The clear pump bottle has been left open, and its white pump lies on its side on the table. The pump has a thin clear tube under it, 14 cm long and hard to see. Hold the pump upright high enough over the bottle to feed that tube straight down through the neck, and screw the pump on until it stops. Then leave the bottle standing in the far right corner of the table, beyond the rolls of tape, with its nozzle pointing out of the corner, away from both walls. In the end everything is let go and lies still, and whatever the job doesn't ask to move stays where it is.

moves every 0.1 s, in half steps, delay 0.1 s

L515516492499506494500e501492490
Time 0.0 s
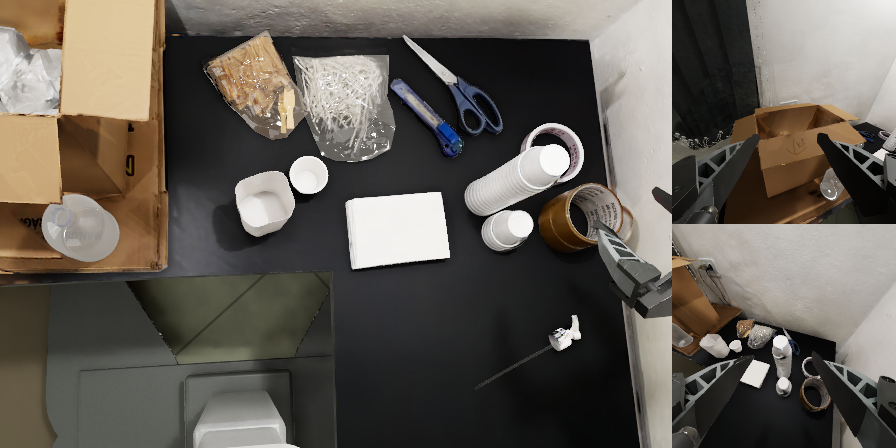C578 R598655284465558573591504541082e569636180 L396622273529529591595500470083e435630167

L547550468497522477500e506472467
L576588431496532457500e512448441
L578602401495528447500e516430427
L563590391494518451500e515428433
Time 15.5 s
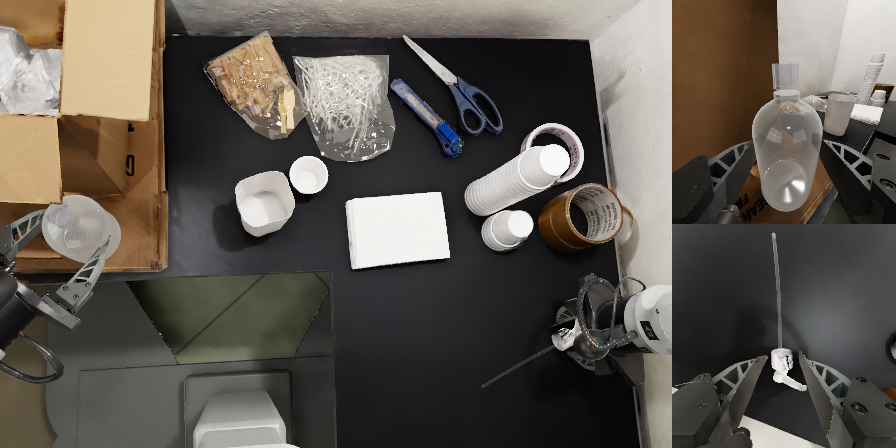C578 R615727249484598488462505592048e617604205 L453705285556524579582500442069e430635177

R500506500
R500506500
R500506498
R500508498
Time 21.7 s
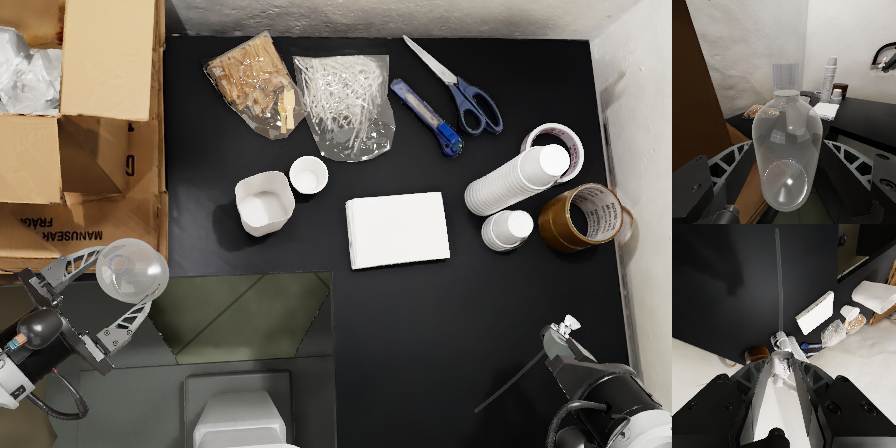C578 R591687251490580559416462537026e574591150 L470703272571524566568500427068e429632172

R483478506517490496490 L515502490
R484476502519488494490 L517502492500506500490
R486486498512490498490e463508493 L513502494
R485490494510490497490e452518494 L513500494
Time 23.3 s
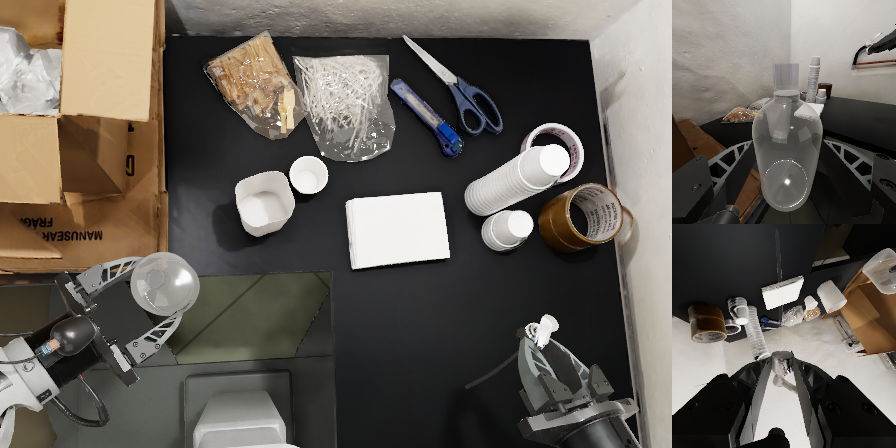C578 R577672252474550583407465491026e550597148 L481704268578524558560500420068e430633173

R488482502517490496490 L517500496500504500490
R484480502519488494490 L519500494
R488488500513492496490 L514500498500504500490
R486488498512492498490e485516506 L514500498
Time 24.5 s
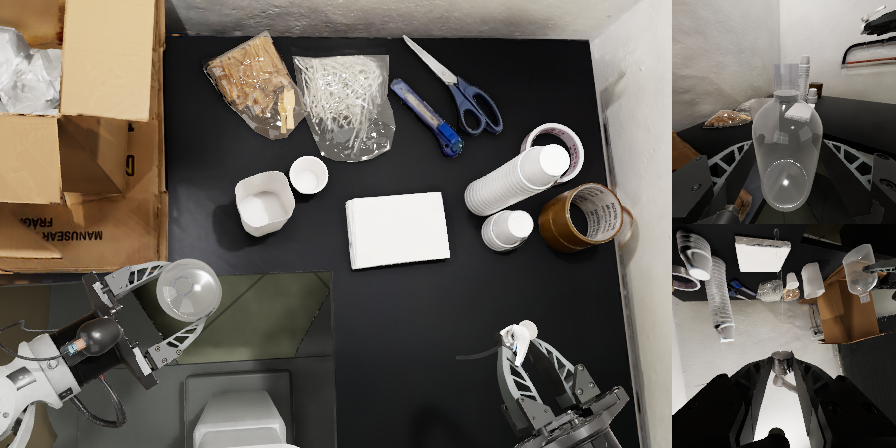C578 R567661252457524587410481461026e544603150 L488704266582525552554500416068e431634174

R484482502515490496490 L515500496500504498490
R484484502515492496490 L516500498
R484484500512492498490 L514500500
R490490501508494499490e517494496 L510500497500502500490
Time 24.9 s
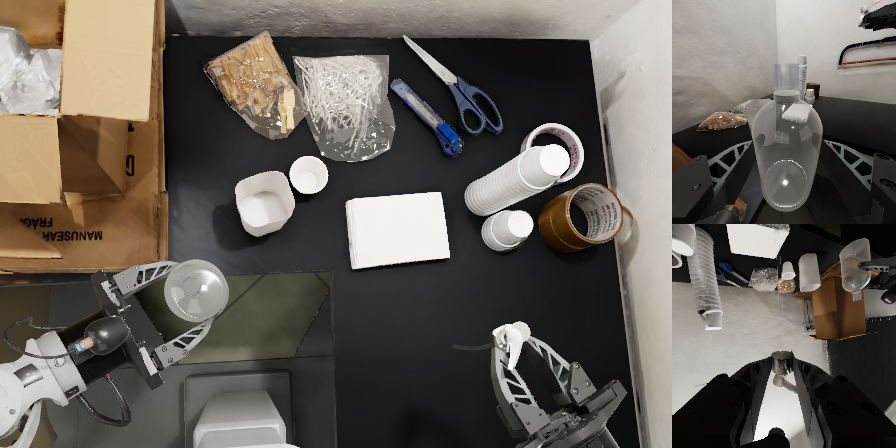C578 R563656252451516586413488452026e545604151 L491705266583524551552500415068e431635175

R490490501508494499490e521492495 L508500497
R488490498508494497490 L510500497500504500490
R488492498506494497490 L510500497
R490492499506494499490 L510500497
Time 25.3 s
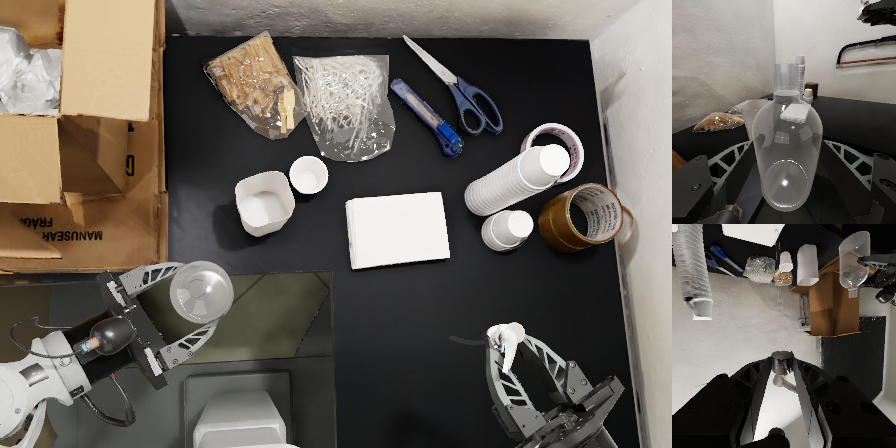C578 R561655252448512585414492449026e547604150 L492705266583524550551500414068e432635175

R492490501508494499490 L508502497
R492492501506496499490 L508500499
R492492501506496499490e517492496 L508500499500502498490
R492492501506496499490e519490494 L508500499
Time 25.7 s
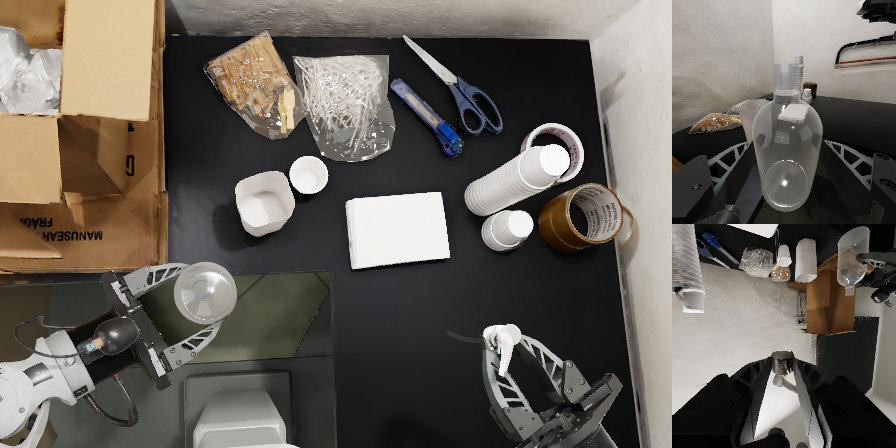C578 R559653252445509583416496445026e548604151 L493705265584524549550500414068e432635176

R494496499 L506500499
R496496499502498500490 L506500499
R496494499504498499490 L506500497
R494494499 L506500497
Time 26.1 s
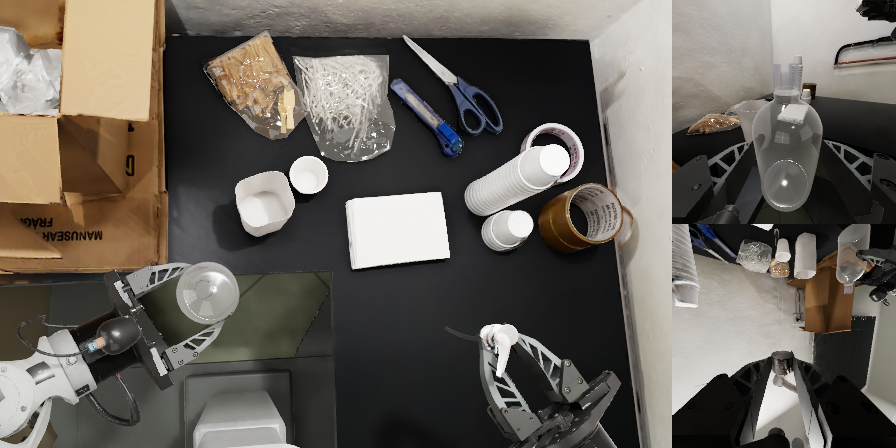C578 R558651252444507582418498443026e551603150 L494705265584524548550500413068e432636176

R494494499504496499490 L506500499500502500490
R494494499504496499490e516494498 L506500499
R496494501504496499490e518492498 L506500499
R494496499 L506500497
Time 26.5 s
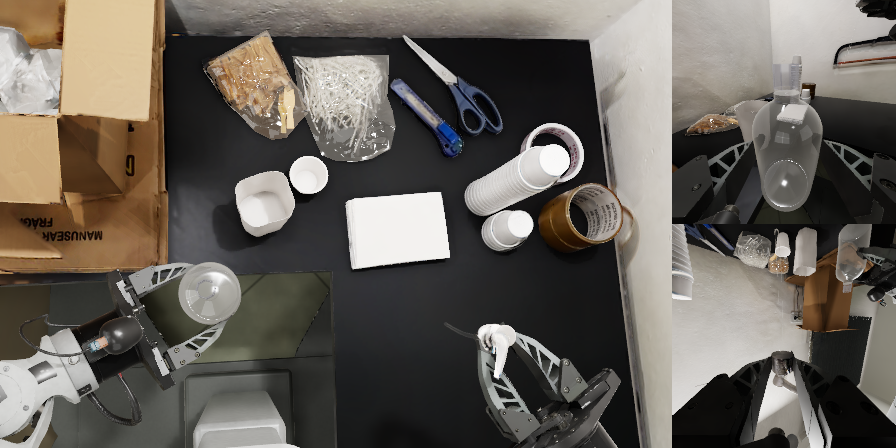C578 R557650252442505581419501442026e552603150 L494705265584524548549500413068e432636176

R494496499504498501490 L506498497
R494494499 L506498499498502500490
R496496501504498499490 L506500497
R498496502e512496500 L506500497
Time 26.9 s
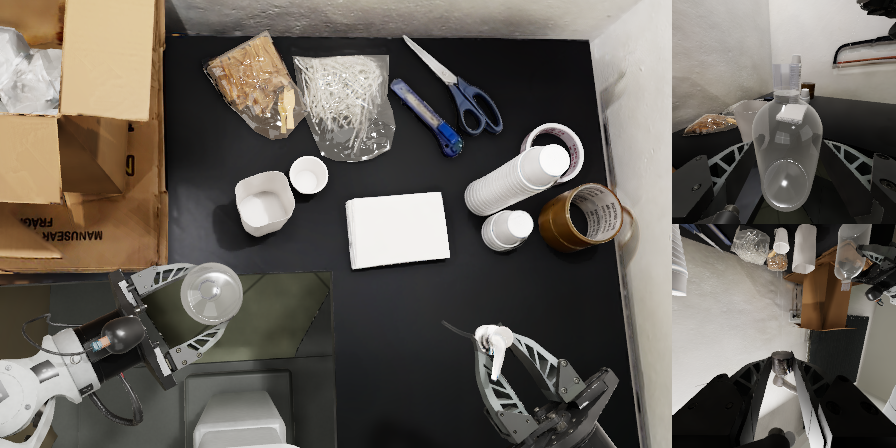C578 R556649252441503580420502441026e553602150 L495705265585525547549500413068e432636176

Re512496500
hold
hold
hold
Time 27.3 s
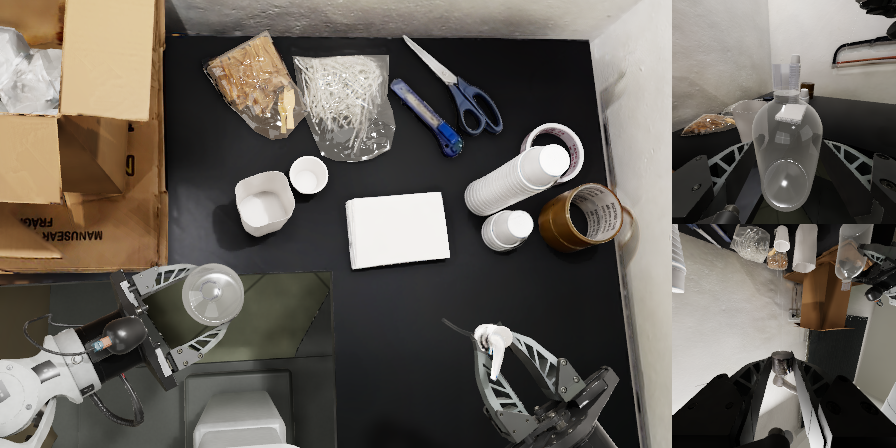C578 R556649252440503580420503440026e554602150 L495705265585525547548500412068e432636177

L512498502500502498490e501504506
L541498508501506494490e506512519
L581496513499510490490e509524538
L615492515498516488490e513530556
L638488510500524488490e515534571
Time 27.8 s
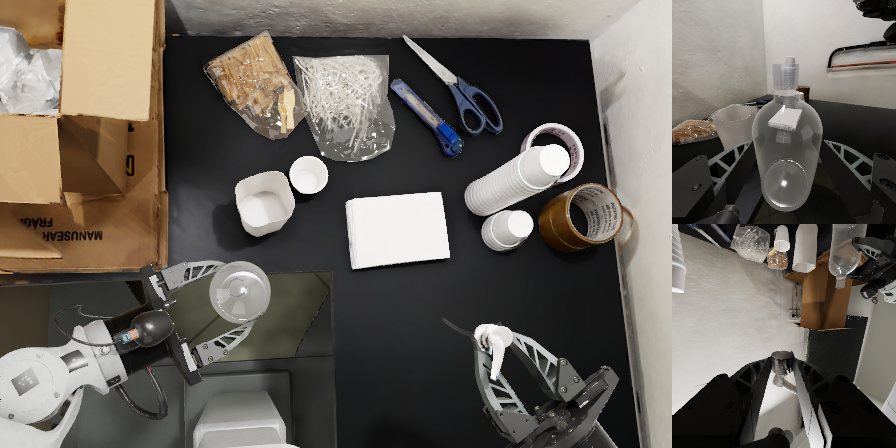C578 R556649252440503580420503440026e554602150 L510705266589520540542496409068e434640183

L649486502501528490490e517534583
L649490490501532494490e518530591
L636496478502534500490e518524593
L615504473505534505490e516518593
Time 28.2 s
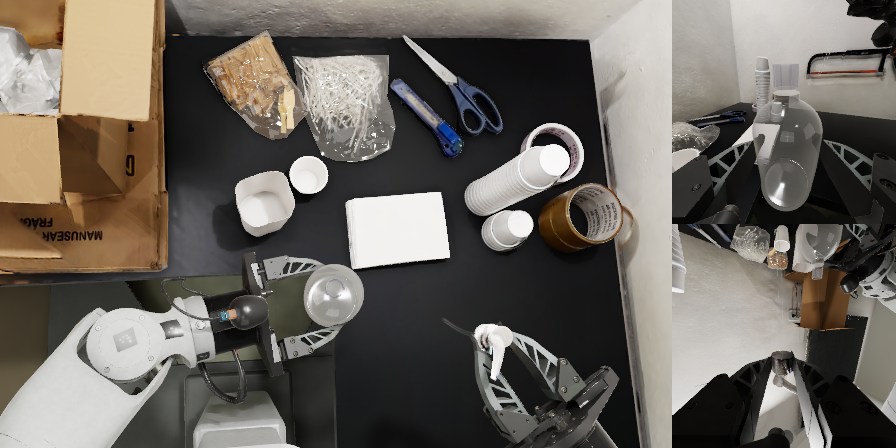C578 R556649252440503580420503440026e554602150 L536704264596517523524494403068e437645197

L589512468507532509490e515512585
L562520472507528511490e512506574
L541520479507522509490e510502558
L521514491505512507490e507500535
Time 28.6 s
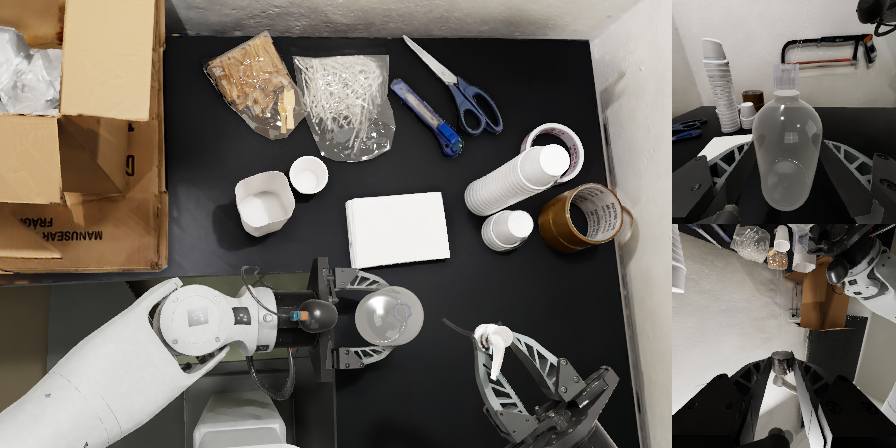C578 R556649252440503580420503440026e554602150 L553708256597523501501499400068e439647212

L508504497e502500514
hold
hold
hold
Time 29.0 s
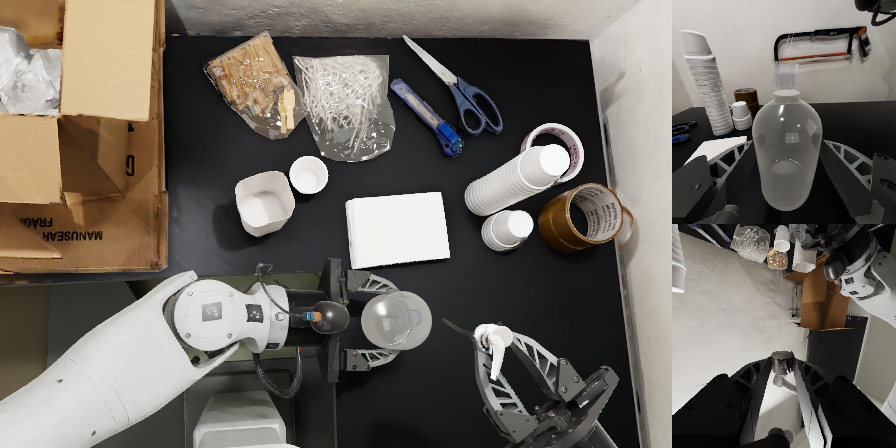C578 R556649252440503580420503440026e554602150 L554708256597524500500500400068e440647216

hold
R496500499 L500502502
R494502499 L500502502
R492502501 L500504500
R492502501
R492502501 L502502500
R494502501498500500490 L502502500
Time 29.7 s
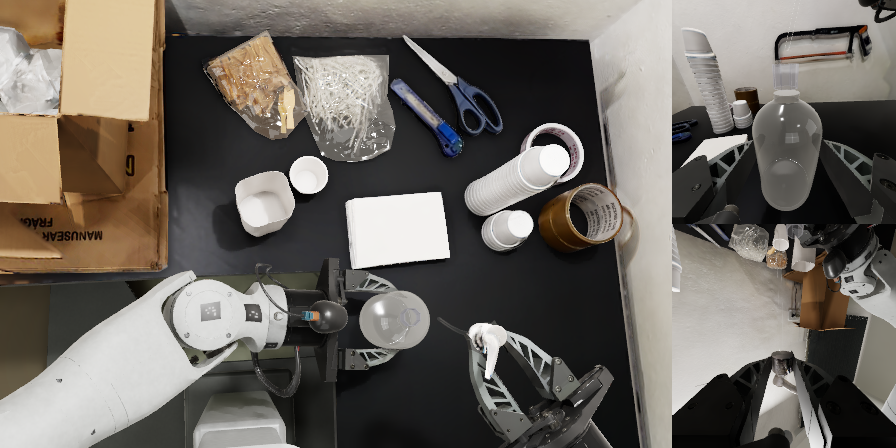C578 R554649252440503580420503440026e553602150 L554709256597524500500500400068e440647216

R494502501
R492502501
R492502501 L502502500
R494502501
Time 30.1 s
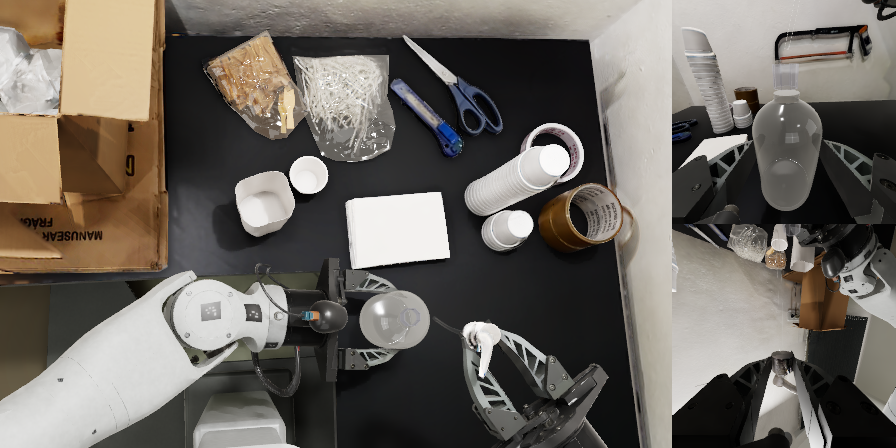C578 R553649253440503580420503440026e552602149 L554709256597524500500500400068e440647216

R494502499
R494502499 L500502500
R492502501498500500490
R492502501 L500504500
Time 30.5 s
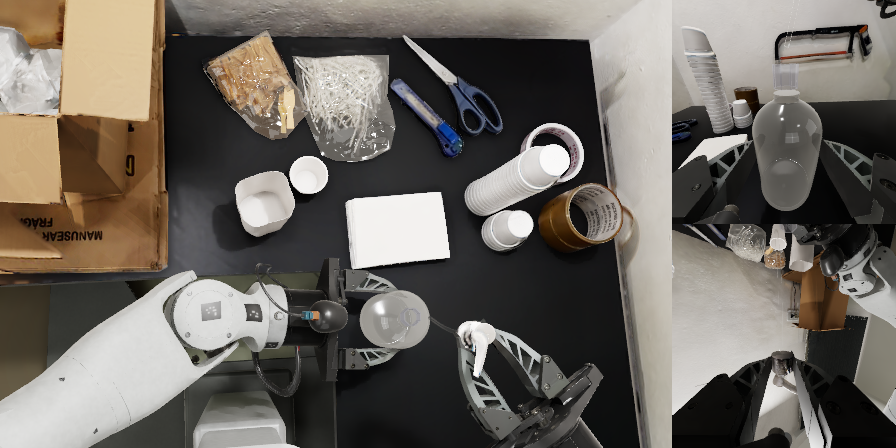C578 R552649253440504580420503440026e551602149 L554709256597524500500500400068e440647216

R492502501
R492502501
R492502501 L500502500
R494502501498500500490
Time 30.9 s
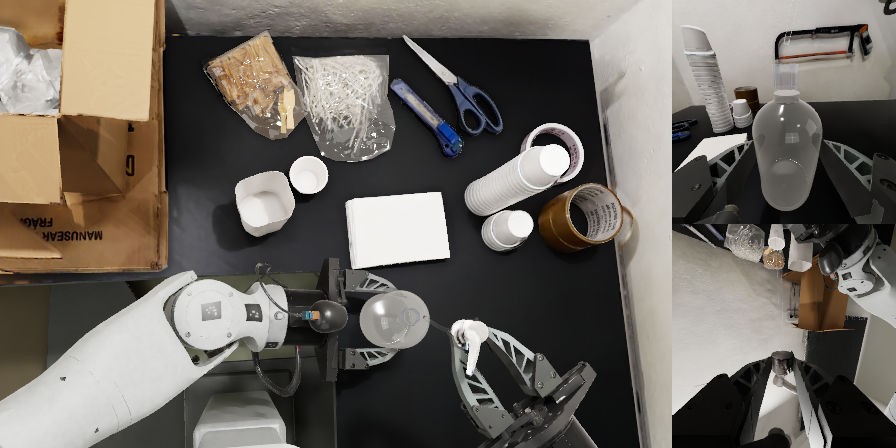C578 R550649253440504580420503440026e550601149 L554710256597524500500500400068e441647216

R494502501 L500502498
R492502501 L500502500
R492502499 L500504500
R492502499
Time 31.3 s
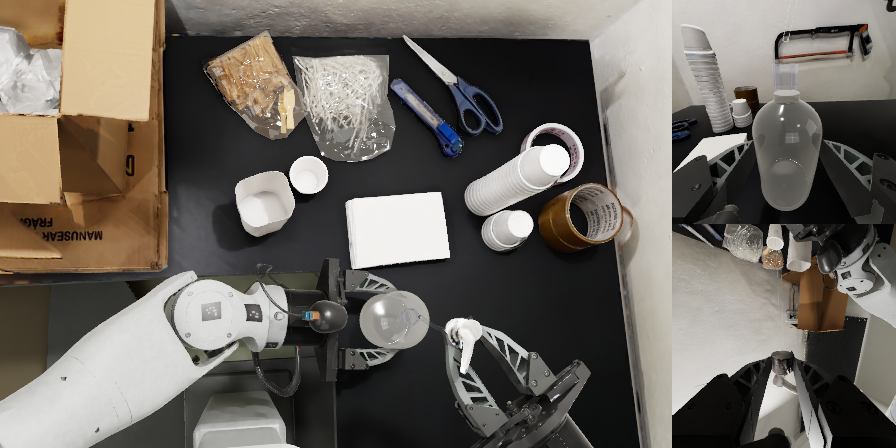C578 R549650253440504580420502440026e549601149 L554710256597524500500500400068e441647216

R492502501498500500490
R494502501
L500504500
L500506500
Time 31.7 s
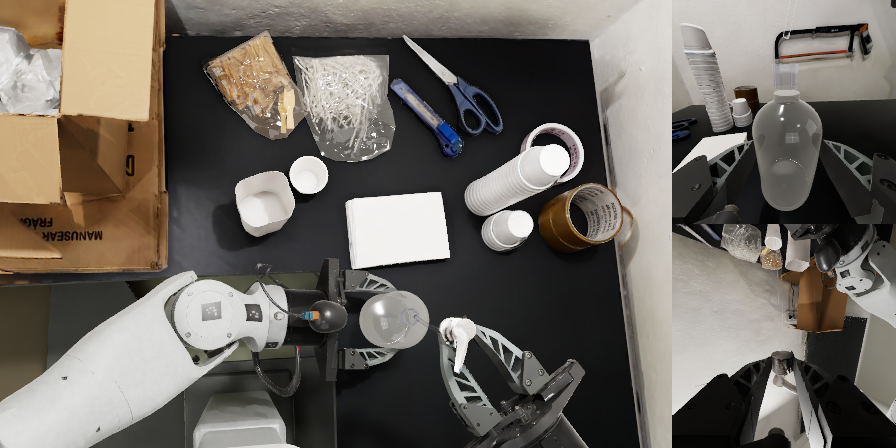C578 R548650254440505580420502440026e548601149 L554710256597524500500500400068e441647216

L500506500
L500506500
hold
hold
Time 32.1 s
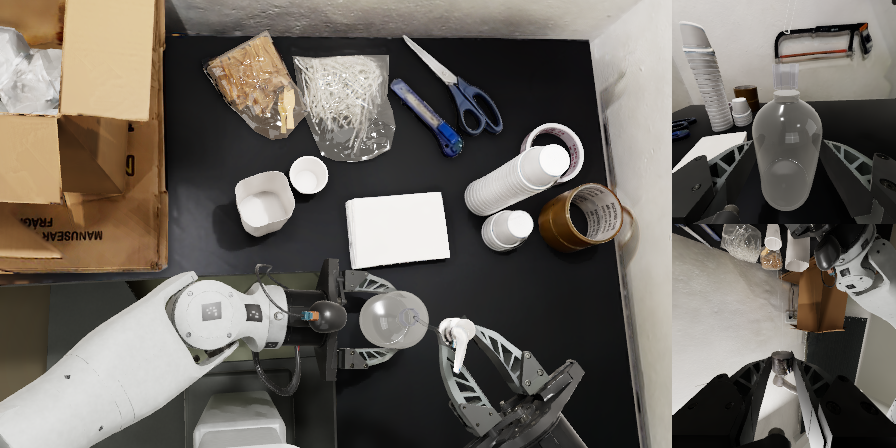C578 R548650253440505580420502440026e548601149 L554711256597524500500500400068e442647217

hold
hold
R502512500
R502524502
R502522502
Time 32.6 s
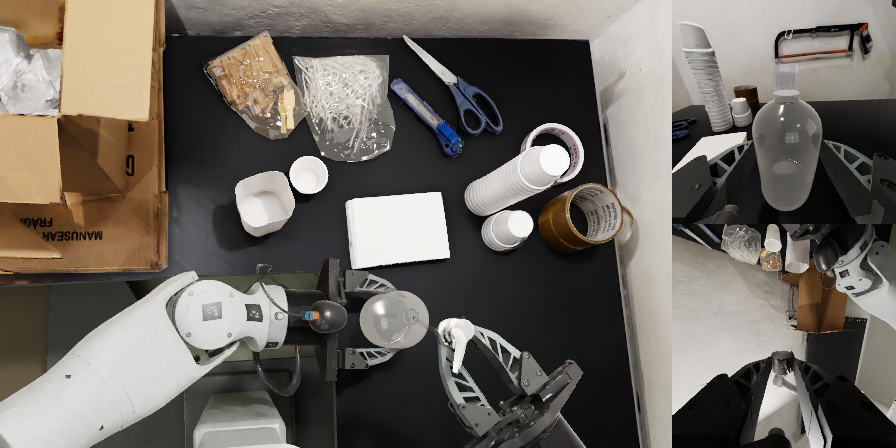C578 R548652253440505580420502440026e548602150 L554711256597524500500500400068e442647217

R501520504
R501526506
R501522506
R501522506
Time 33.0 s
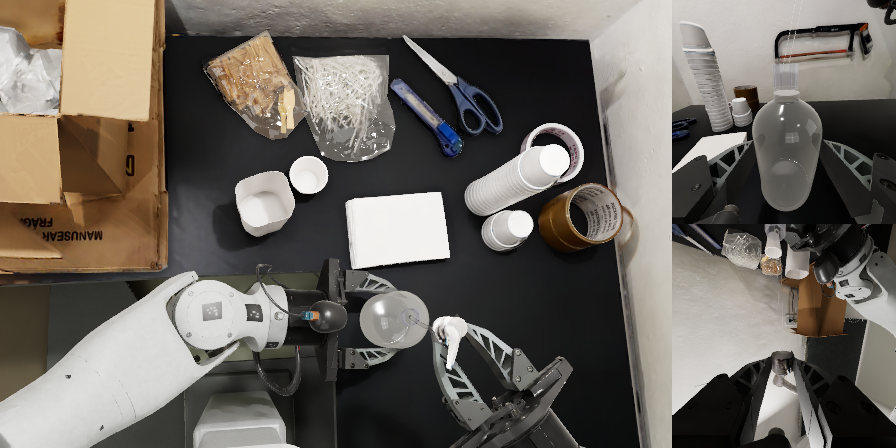C578 R548656254440505580420502440026e549606151 L554711256597524500500500400068e442647217

R499526508
R499520508
R501520508e518510504
R501526506e521512507
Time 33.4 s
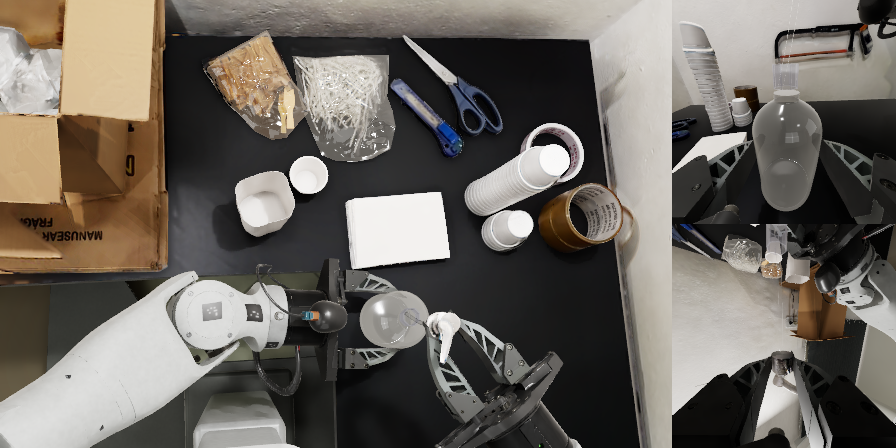C578 R548661256441505580420502440026e550609153 L554711256597524500500500400068e442647217

R499522504
R499522506
R499526508
R499522506
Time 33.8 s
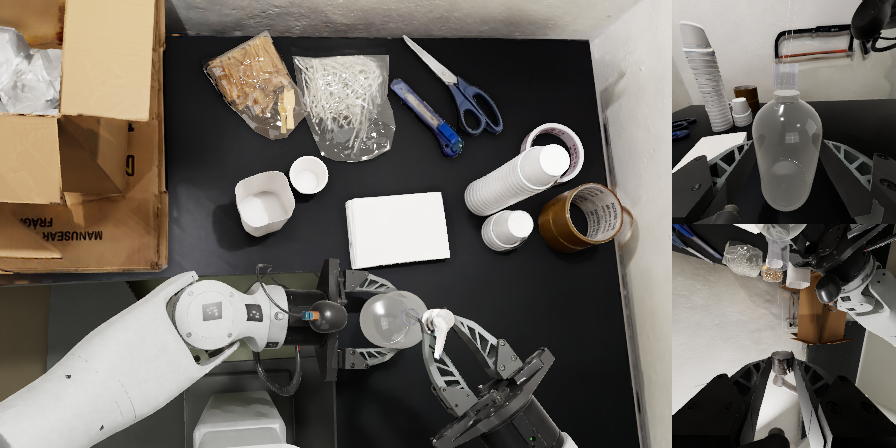C578 R547666256440505580420502440026e552611154 L554711256597524500500500400068e442647217

R501520506
R501526506
R501522504
R499522504
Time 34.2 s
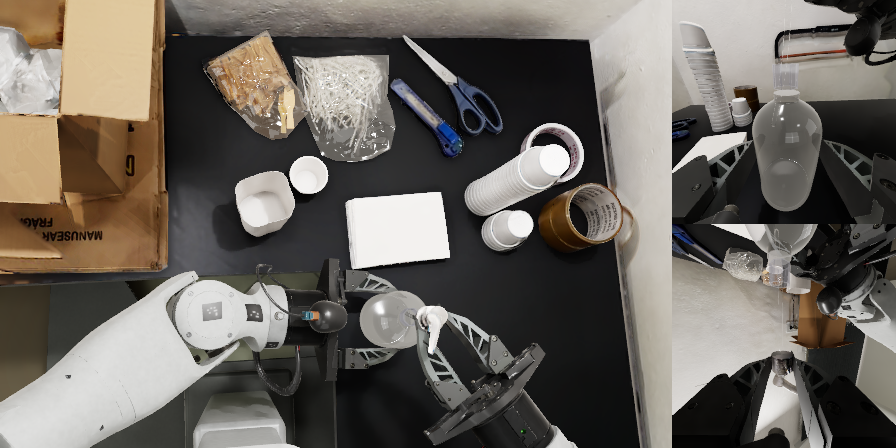C578 R547669257440505580420502440026e553614156 L554711256597524500500500400068e442647217

R499524504
R499522504
R499520504
R499520504
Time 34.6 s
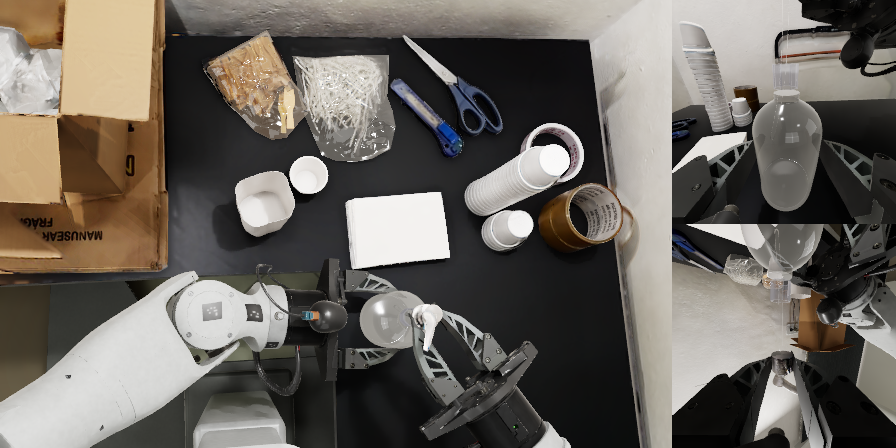C578 R547674258440505580420502440026e553617157 L554711256597524500500500400068e442647217

R500518502
R500516502
R500514502
R500514502
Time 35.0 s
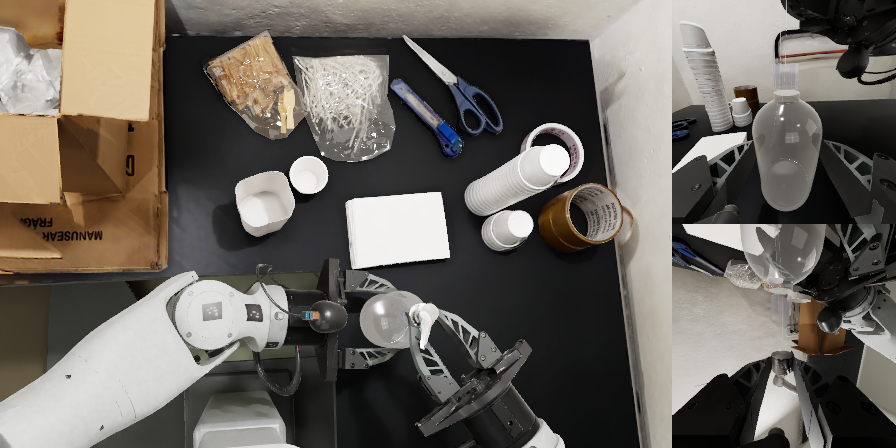C578 R548677258441505580420502440026e554619159 L554711256597524500500500400068e442647217

R498514500
R498512500
R500510502
R500510502
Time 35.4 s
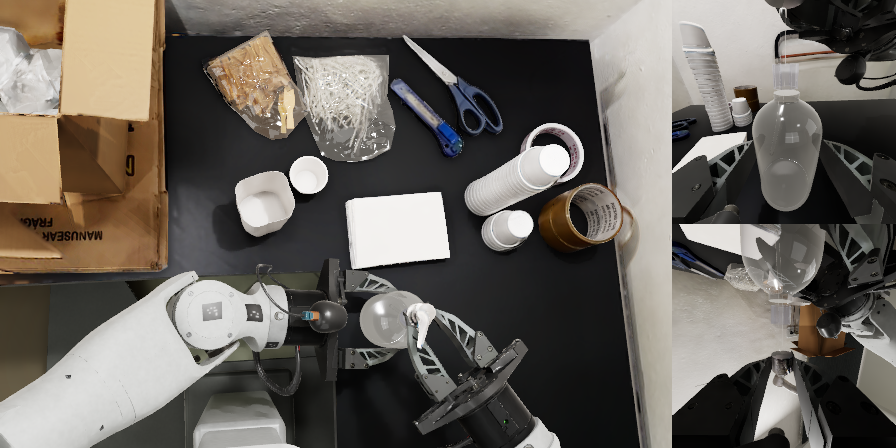C578 R548680258441505580420502440026e554621160 L554711256597524500500500400068e442647217

R498508500
R498508500
R500508500
R500508500
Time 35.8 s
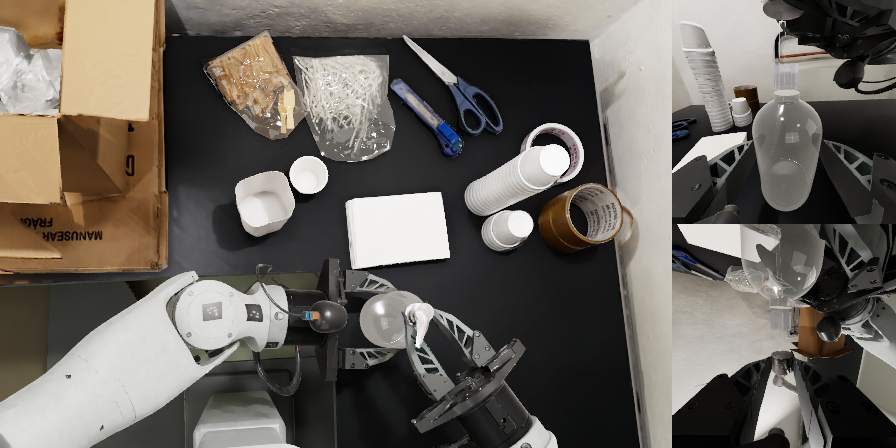C578 R547681258441505580420502440026e554621161 L554711256597524500500500400068e442647217

R500508500
R500508502
R500508502
R498508500
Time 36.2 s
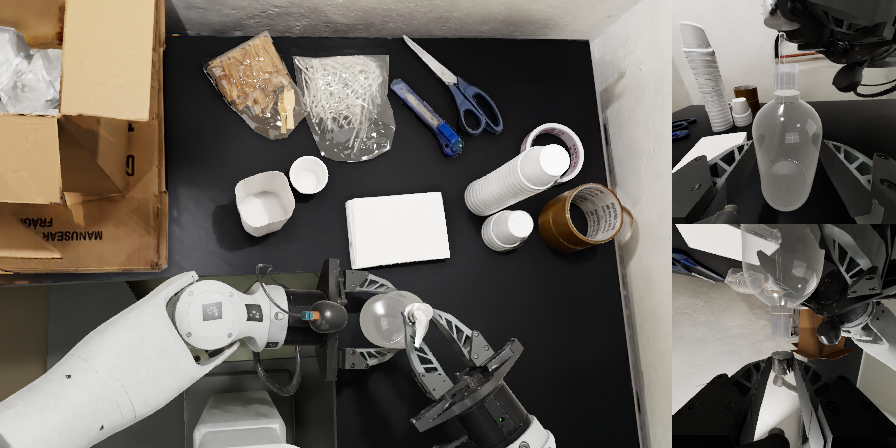C578 R548683259441505580420502440026e554622161 L554711256597524500500500400068e442647217

R498508500
R500510500
R500506500
hold
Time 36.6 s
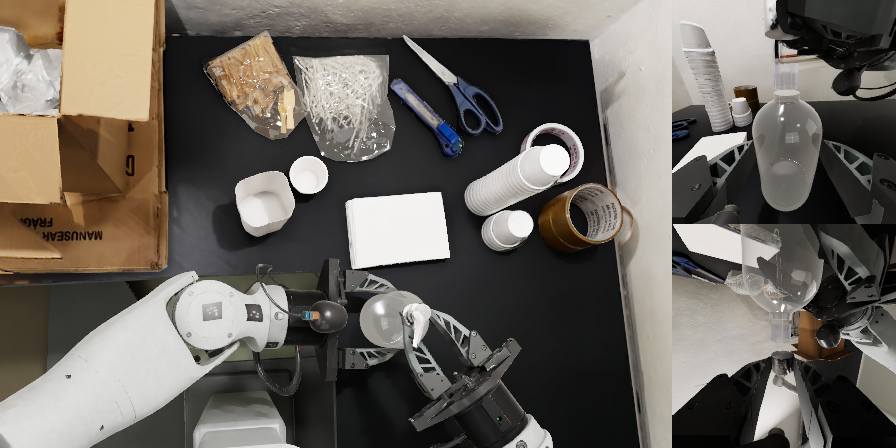C578 R548684258441505580420502440026e555623162 L554711256597524500500500400068e442647217

hold
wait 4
R500502500
R500506500
R502508500
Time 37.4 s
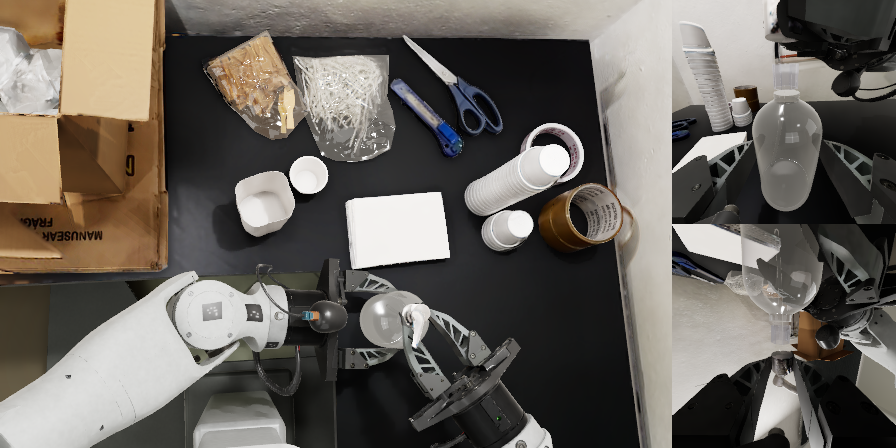C578 R547684258440505580420502440026e555623162 L554711256597524500500500400068e442647217

R502508500
R502508500
R502508500
R502506498
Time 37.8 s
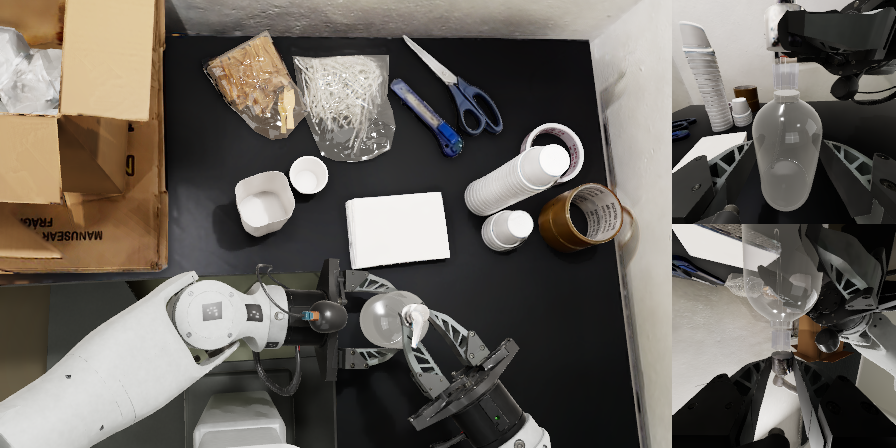C578 R548686258440505580420502440026e555624163 L554711256597524500500500400068e442647217

R502506500
R500508500
R500508500
R500508500
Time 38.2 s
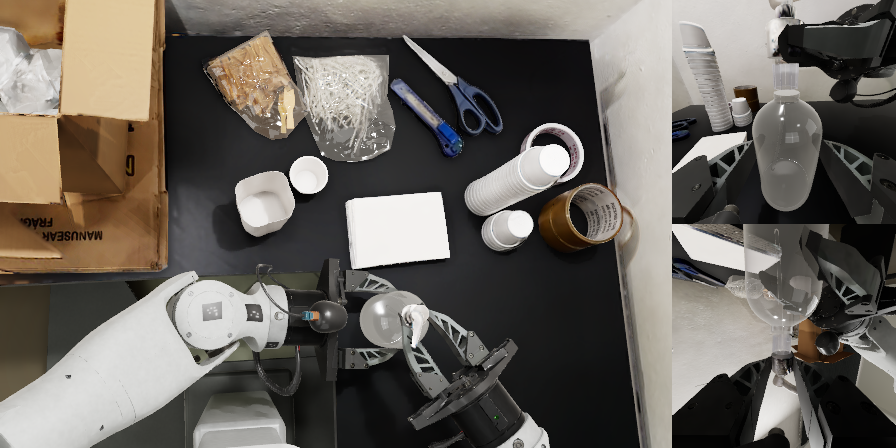C578 R548687258440505580420502440026e556625164 L554711256597524500500500400068e442647217

R500506500
R500506500
R498508500
R498508500
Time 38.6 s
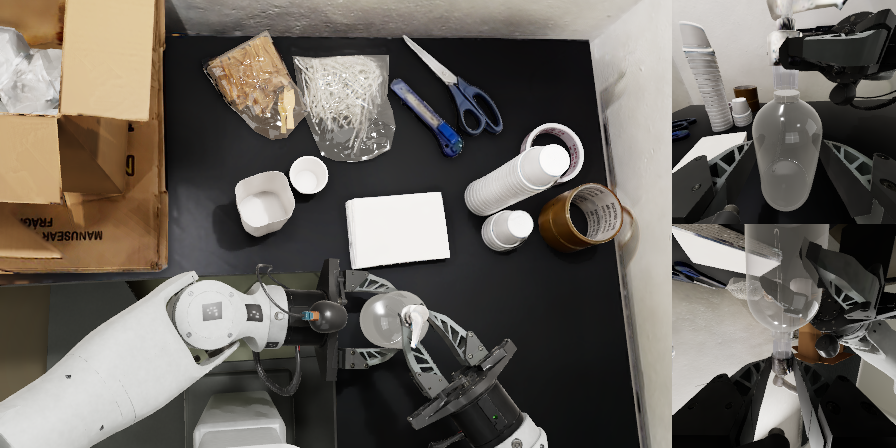C578 R548689258441505580420502440026e556626165 L554711256597524500500500400068e442647217

R498508500
R498508500
R498508500
R498508500
